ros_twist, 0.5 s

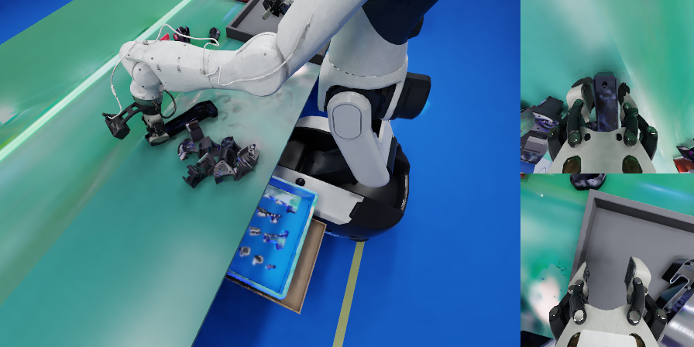R 389 -271 101, 59 17 -79, 27 -96 0, 67. L 481 437 20, 11 23 -97, 88 -48 -1, 42. Camera -1 728 643, 15 -44 -88, -91 -40 4

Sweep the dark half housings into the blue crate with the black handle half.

right_twist: {linear: {x: 0.000, y: 0.000, z: 0.000}, angular: {x: 0.00, y: 0.00, z: 0.00}}
right_gripper: {position: 0.068}
left_twist: {linear: {x: -0.085, y: 0.107, z: -0.001}, angular: {x: -0.01, y: -0.01, z: 0.39}}
left_gripper: {position: 0.000}
